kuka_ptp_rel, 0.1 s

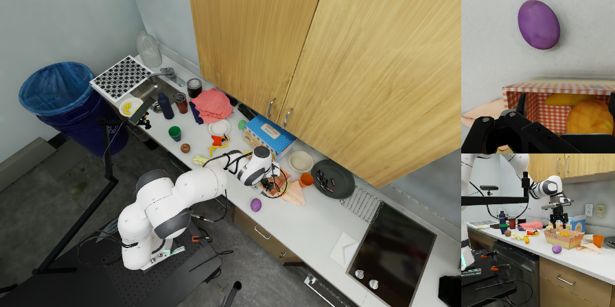R joints -28 20 18 -113 -19 134 -2, 607 -140 147, 2 -14 -99, -6 99 -14, 87. Camera 222 -325 1277, 30 35 -89, 77 -64 1

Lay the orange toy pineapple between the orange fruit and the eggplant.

PTP_REL {A1 0.29, A2 0.54, A3 0.09, A4 1.03, A5 0.18, A6 -0.49, A7 0.51}
GRIP(87.3)
